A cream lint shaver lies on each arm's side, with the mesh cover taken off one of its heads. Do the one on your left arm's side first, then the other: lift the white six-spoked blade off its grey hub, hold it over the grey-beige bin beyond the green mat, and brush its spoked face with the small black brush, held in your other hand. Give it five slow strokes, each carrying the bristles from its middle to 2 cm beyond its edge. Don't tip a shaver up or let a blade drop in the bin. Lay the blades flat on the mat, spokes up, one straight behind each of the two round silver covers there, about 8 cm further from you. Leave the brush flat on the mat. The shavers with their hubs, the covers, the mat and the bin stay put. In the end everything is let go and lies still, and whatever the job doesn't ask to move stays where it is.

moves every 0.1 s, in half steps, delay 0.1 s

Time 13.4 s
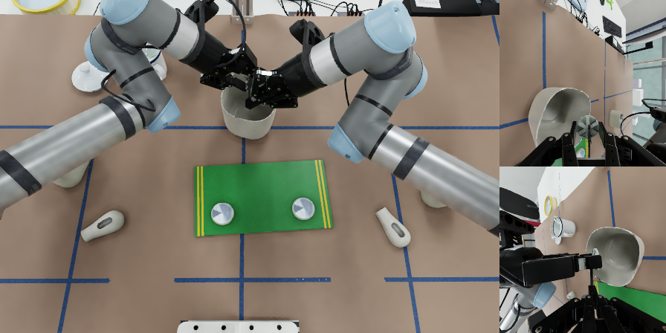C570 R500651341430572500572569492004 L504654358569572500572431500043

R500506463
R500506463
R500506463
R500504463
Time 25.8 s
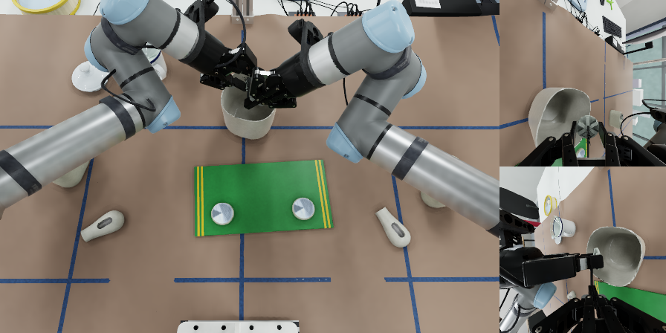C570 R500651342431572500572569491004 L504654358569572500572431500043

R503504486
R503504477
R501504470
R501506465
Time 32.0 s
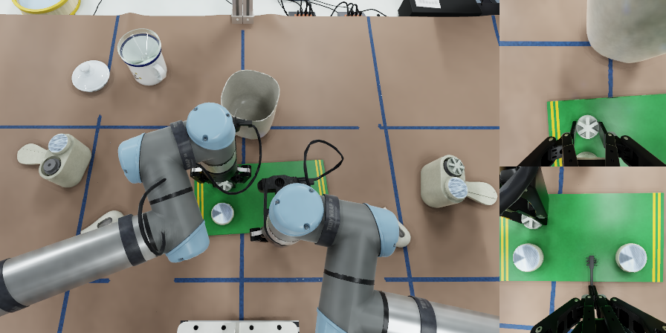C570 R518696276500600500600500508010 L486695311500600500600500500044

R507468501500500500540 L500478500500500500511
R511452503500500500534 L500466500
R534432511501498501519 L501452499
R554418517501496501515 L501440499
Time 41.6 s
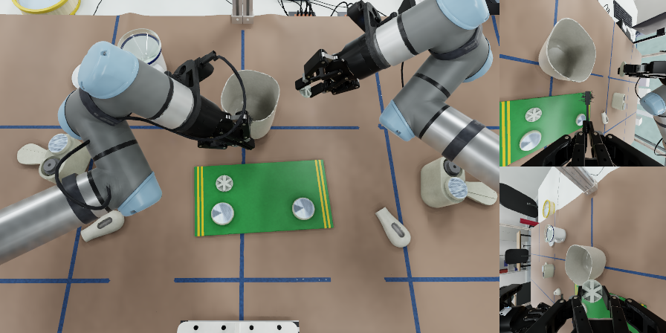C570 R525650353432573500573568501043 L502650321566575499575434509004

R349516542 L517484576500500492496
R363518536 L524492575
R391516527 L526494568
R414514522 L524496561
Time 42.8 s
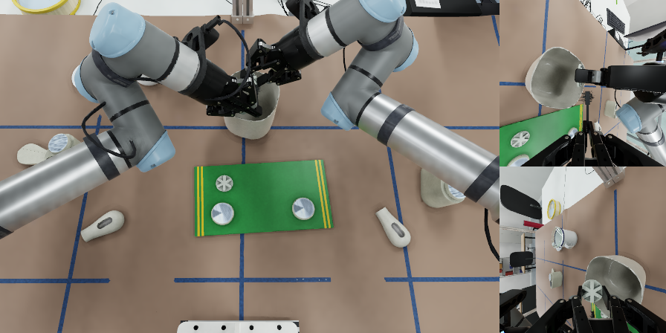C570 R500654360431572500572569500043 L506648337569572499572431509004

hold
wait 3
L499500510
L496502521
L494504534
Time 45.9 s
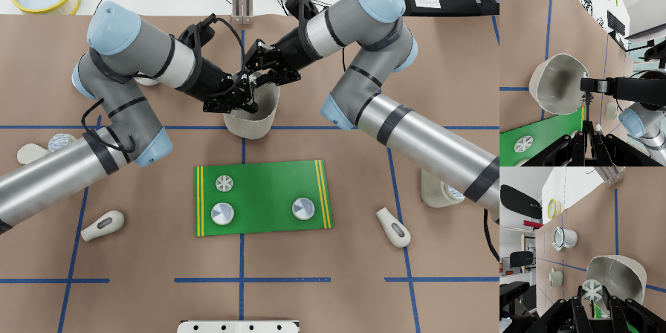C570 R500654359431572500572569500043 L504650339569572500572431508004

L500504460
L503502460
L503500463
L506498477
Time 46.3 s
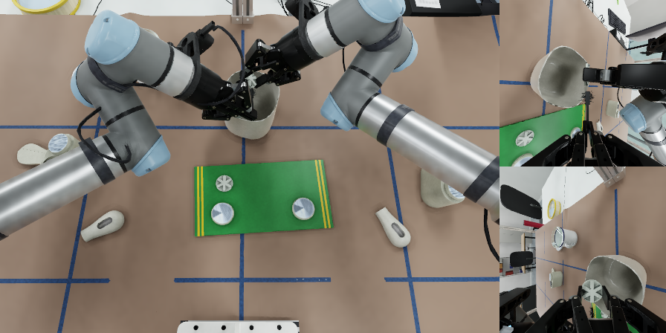C570 R500654359431572500572569500043 L504651334569572500572431509004

L508496494
L510494507
L511492517
L514490523
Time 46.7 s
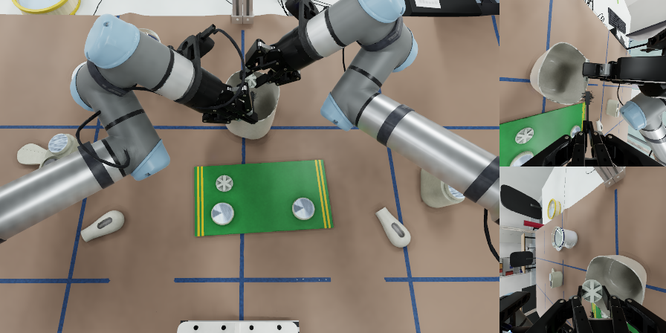C570 R500654359431572500572569500043 L504650334569572499572431509004

L511488525
L509490525
L507492527
L504494530
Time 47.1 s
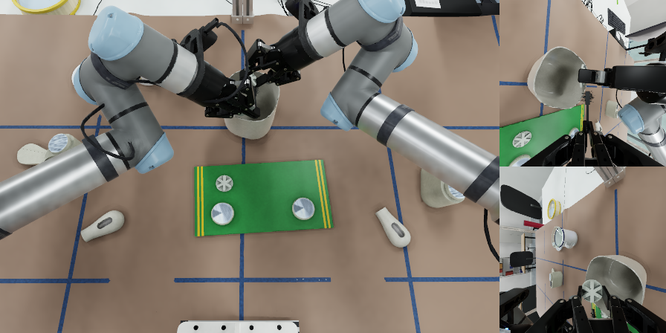C570 R500654359431572500572569500043 L505649337569572499572431509004

L503496531
L503496531
L503498531
L500500531
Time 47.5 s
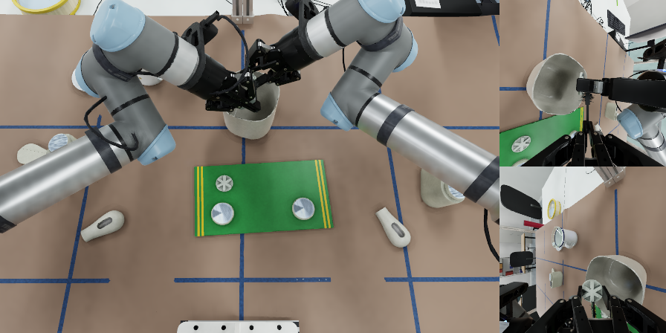C570 R500654359431572500572569500043 L505649341569572499572431509004

L497504531
L494506528
L494504523
L496504516
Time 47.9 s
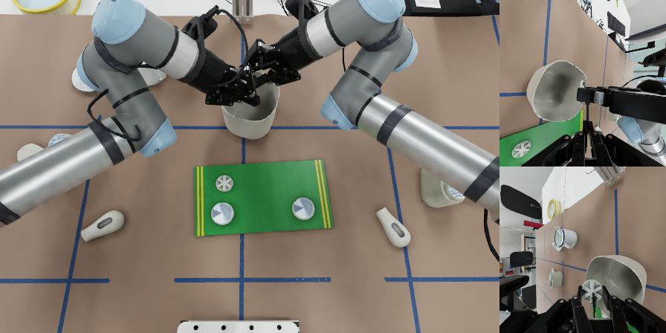C570 R500654359431572500572569500043 L505650345569572499572431509004

L496504507
L497504497
L497502486
L497502477
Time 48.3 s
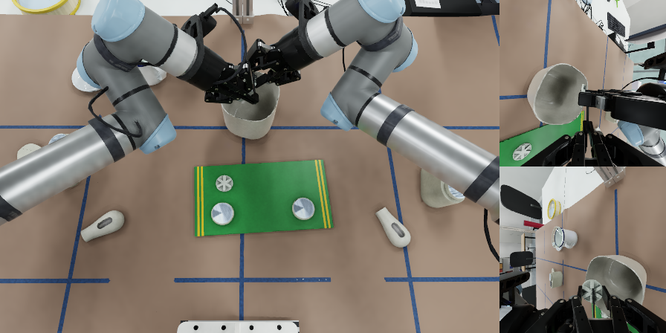C570 R500654359431572500572569500043 L505650345569572499572431509004

L498504470
L500506463
L501506462
L500506460
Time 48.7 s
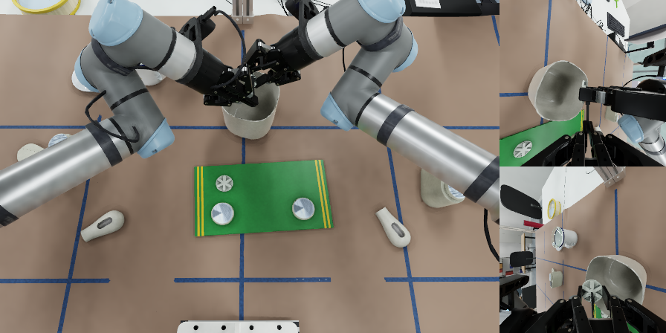C570 R500654359431572500572569500043 L504650343569572500572431508004

L500504460
L500504460
L500504460
L500504460
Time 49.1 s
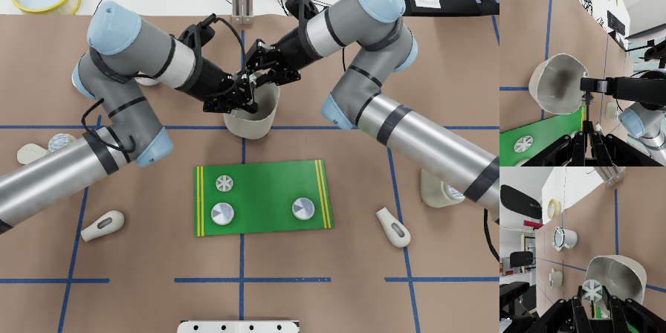C570 R500654359431572500572569500043 L504650339569572500572431508004

L500504460
L501502462
L503502463
L504500479
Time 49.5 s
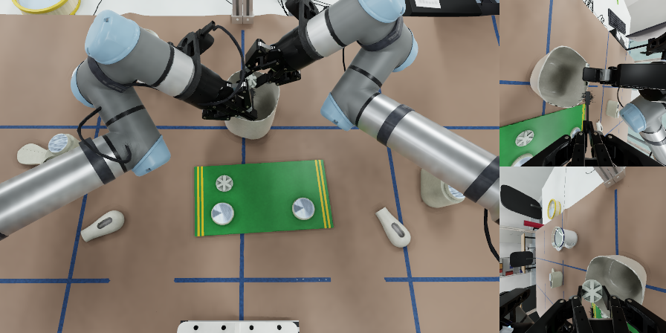C570 R500654359431572500572569500043 L504651335569572500572431509004

L507496493
L510494507
L511492517
L514490523
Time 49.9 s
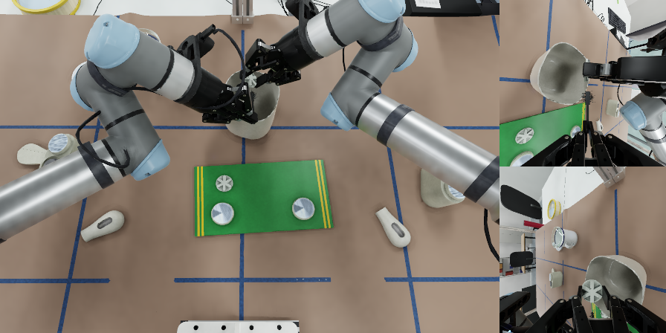C570 R500654359431572500572569500043 L504650334569572499572431509004

L511488525
L509490525
L507492527
L506494528
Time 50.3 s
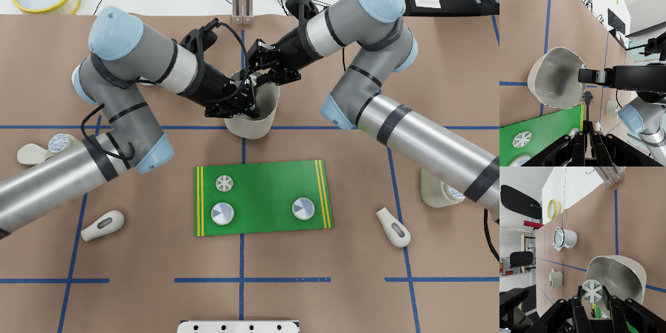C570 R500654359431572500572569500043 L505649337569572499572431509004

L504496530
L503496531
L503498531
L500500531
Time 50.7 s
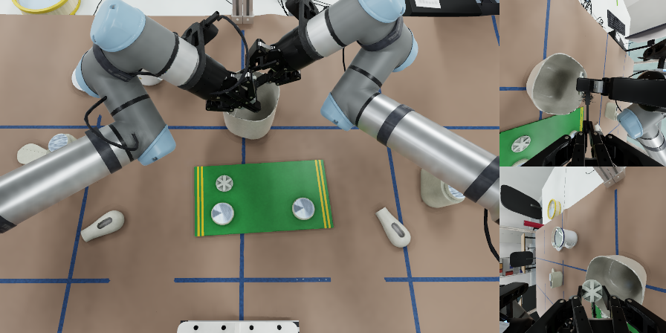C570 R500654359431572500572569500043 L506649341569572499572431509004

L497504531
L494506528
L494504523
L496504516
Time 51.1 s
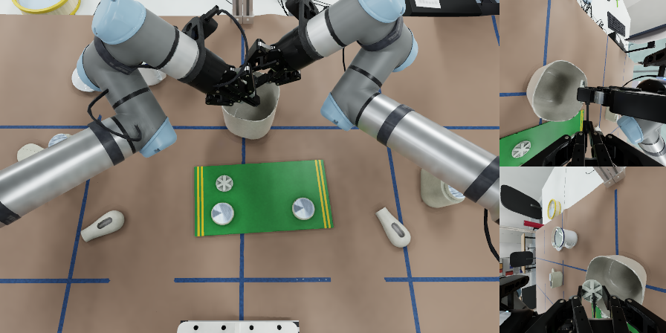C570 R500654359431572500572569500043 L505650345569572499572431509004

L494504509
L497504497
L497504486
L497502477
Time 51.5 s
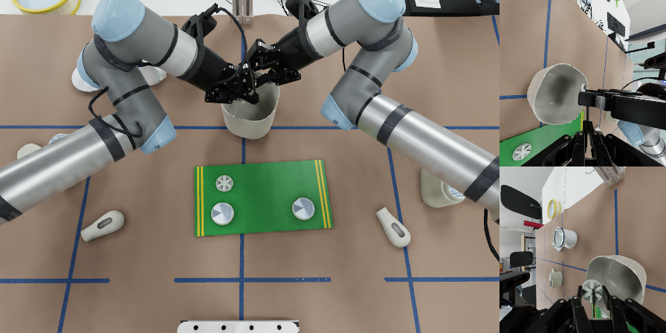C570 R500654359431572500572569500043 L505650345569572499572431509004

L498504470
L500504463
L500506460
L500506460
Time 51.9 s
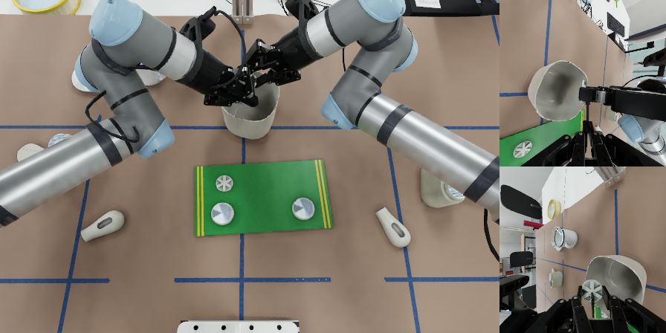C570 R500654359431572500572569500043 L504650343569572500572431508004

L500506460
L500504460
L500504460
L500504460
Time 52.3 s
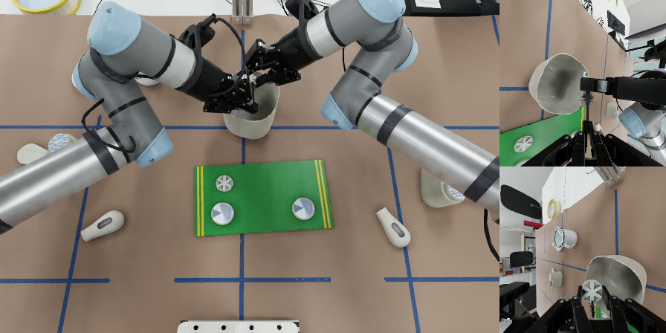C570 R500654359431572500572569500043 L504650339569572500572431508004

L500504460
L501502462
L501502465
L504498479
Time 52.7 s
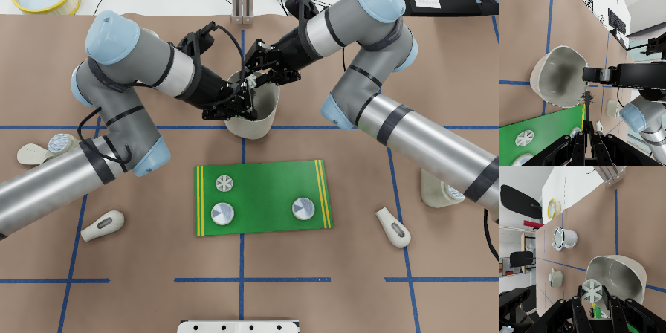C570 R500654359431572500572569500043 L504651334569572500572431509004

L507496493
L510494507
L513492516
L514490523
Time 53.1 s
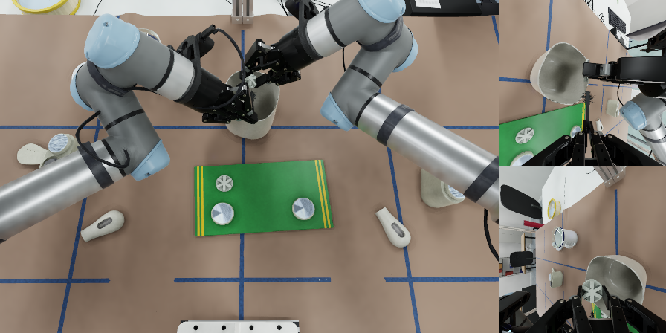C570 R500654359431572500572569500043 L504650334569572499572431509004

L511488525
L509490525
L507492527
L504494530
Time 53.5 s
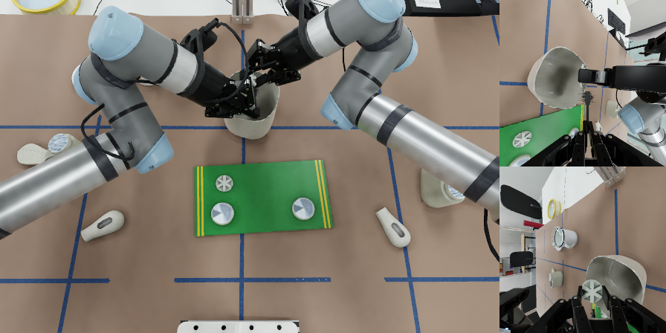C570 R500654359431572500572569500043 L505649337569572499572431509004

L503496531
L503496531
L503498531
L500500531
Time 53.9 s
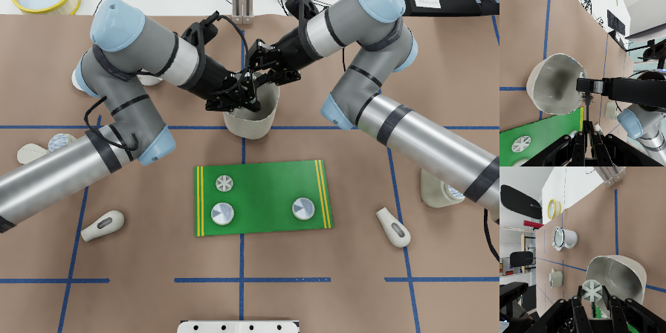C570 R500654359431572500572569500043 L505649341569572499572431509004

L497504531
L494506528
L494504523
L496504516
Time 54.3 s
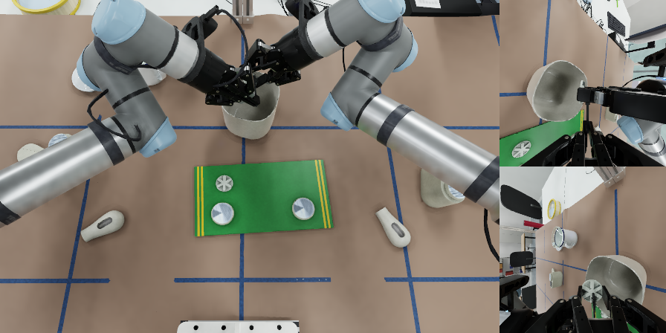C570 R500654359431572500572569500043 L505650345569572499572431509004

L497504508
L497504497
L497502486
L497502477
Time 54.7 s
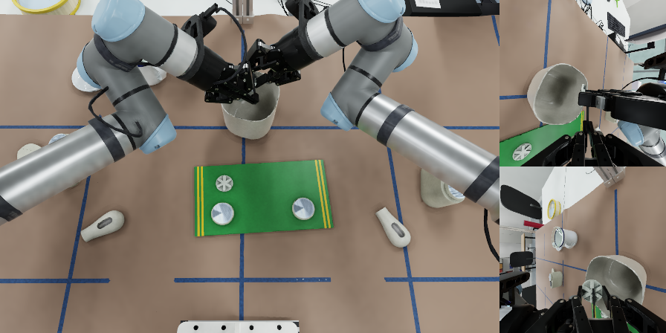C570 R500654359431572500572569500043 L505650345569572499572431509004

L497504469
L500504463
L501506462
L500506460
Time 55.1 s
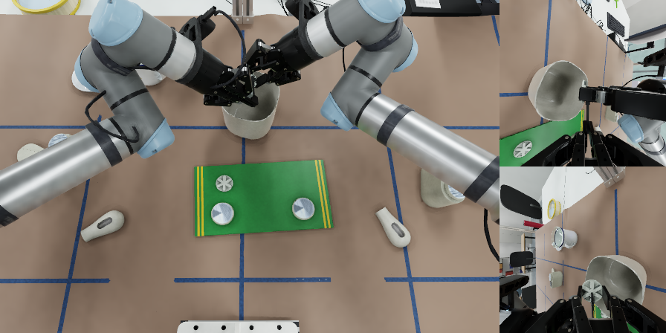C570 R500654359431572500572569500043 L504650343569572500572431508004

L500506460
L500506460
L500504460
L500504460
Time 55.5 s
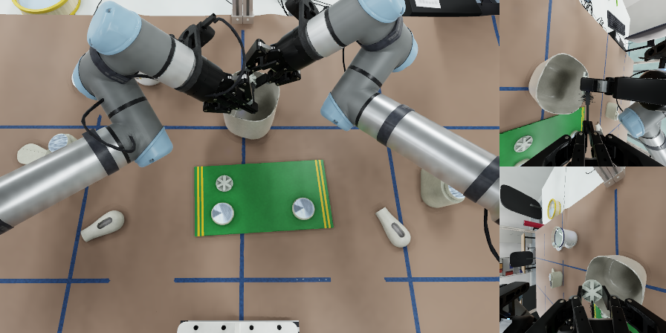C570 R500654359431572500572569500043 L504650339569572500572431508004

L500504460
L501502462
L503502463
L504498479
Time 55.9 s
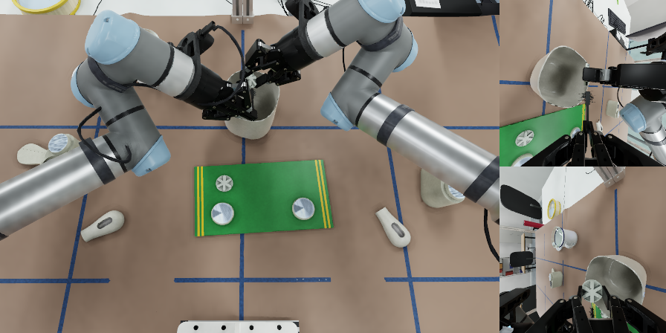C570 R500654359431572500572569500043 L504651335569572500572431509004

L507496493
L510494507
L511492517
L514490523
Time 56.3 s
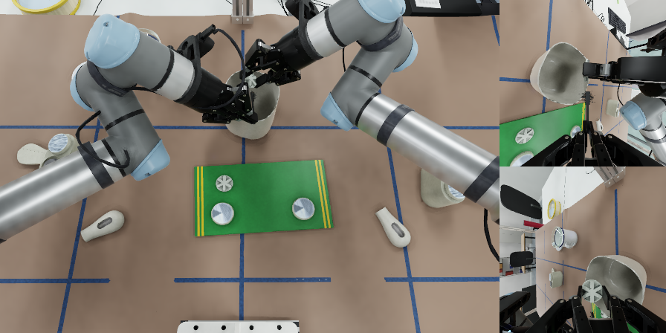C570 R500654359431572500572569500043 L504650334569572499572431509004

L511488525
L509490525
L507492527
L504494530
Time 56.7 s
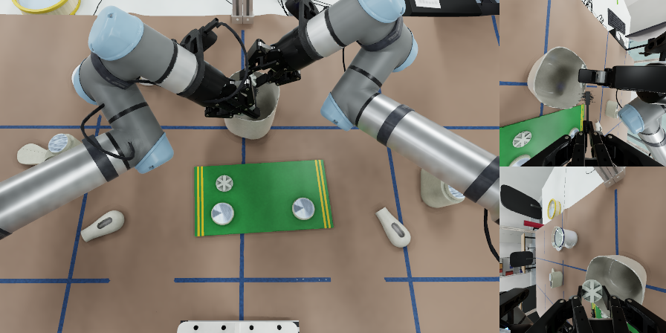C570 R500654359431572500572569500043 L505649337569572499572431509004

L504496530
L503496531
L503498531
L500500531
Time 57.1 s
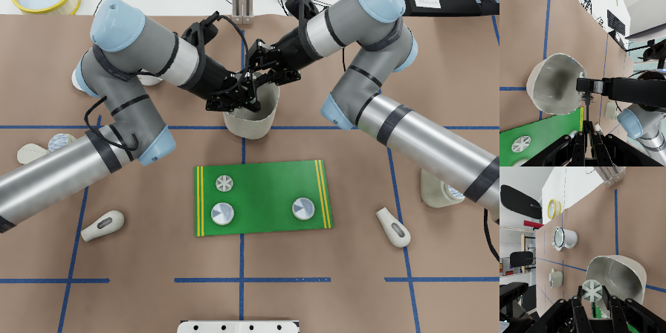C570 R500654359431572500572569500043 L506649341569572499572431509004

L497502531
L494506528
L494504523
L496504516
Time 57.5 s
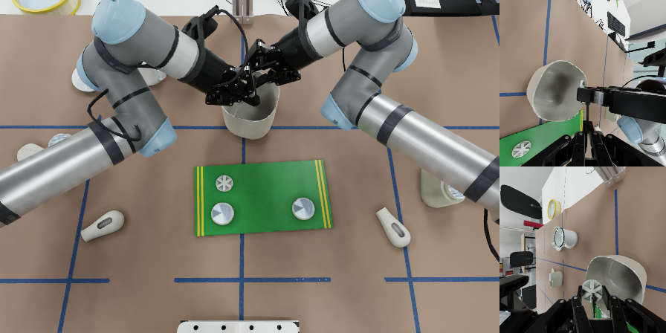C570 R500654359431572500572569500043 L505650345569572499572431509004

L497504508
L497504497
L497504486
L497502477
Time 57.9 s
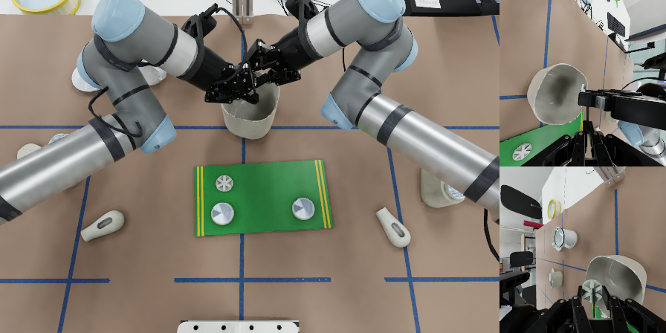C570 R500654359431572500572569500043 L505650345569572499572431509004

L497504469
L500504463
L500506460
L500506460
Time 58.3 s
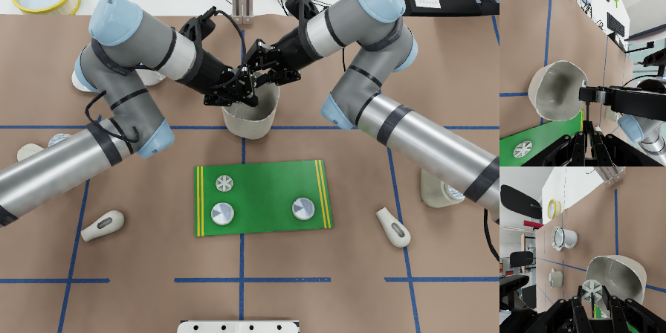C570 R500654359431572500572569500043 L504650343569572500572431508004

L500506460
L500504460
L501504462
L500504460
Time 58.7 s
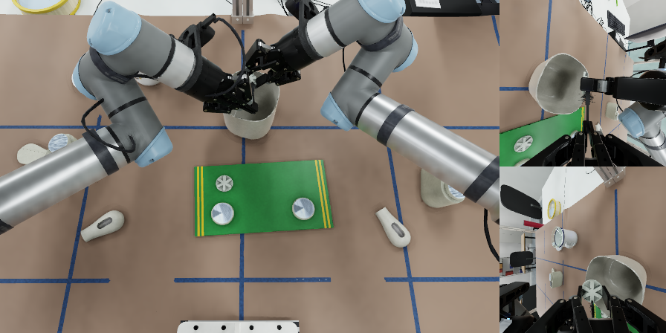C570 R500654359431572500572569500043 L504650339569572500572431508004

L501504462
L503502463
L503502472
L501502479
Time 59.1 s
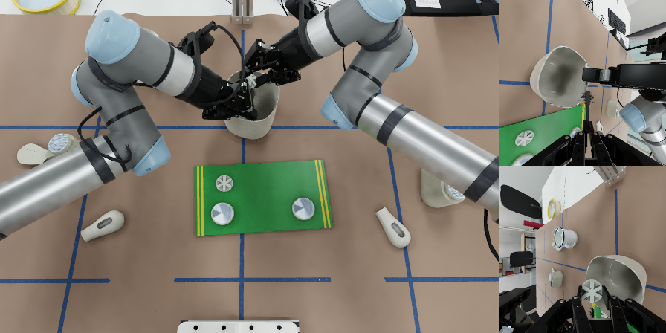C570 R500654359431572500572569500043 L504651335569572500572431509004

L503502486
L501500490
L501500493
L503500494
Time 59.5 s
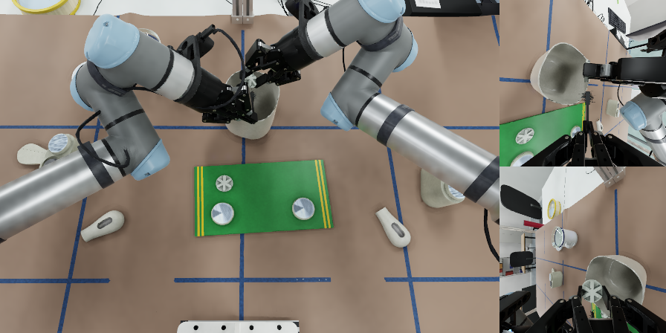C570 R500654359431572500572569500043 L504651334569572500572431509004

L503500494
L501500496
hold
hold
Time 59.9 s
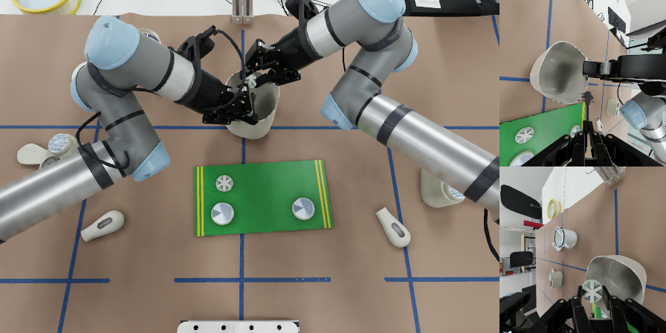C570 R500654359431572500572569500043 L504651333569572499572431509004

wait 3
L500500492
L500500483
R513500490499500496490 L500506463500498503496
R525502480500500492490 L500512443500498506496
